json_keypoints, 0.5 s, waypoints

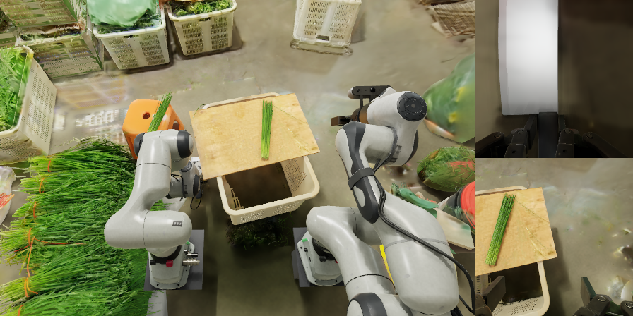R 350 -360 407, 48 -2 -88, 0 -100 3, 88. L 430 258 -339, 12 -8 -99, 3 -100 8, 29. Camera -197 45 1205, 46 -1 -89, -2 -100 0
{"right": {"points": [291.7, -357.4, 511.9, 349.6, -306.4, 405.4, 349.5, -414.2, 408.3]}, "left": {"points": [414.7, 267.0, -220.3, 430.4, 233.3, -337.0, 429.1, 282.3, -341.0]}}

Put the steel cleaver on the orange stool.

{"left": {"points": [413.5, 267.4, -218.6, 428.6, 248.2, -336.5, 428.1, 268.2, -338.1]}}
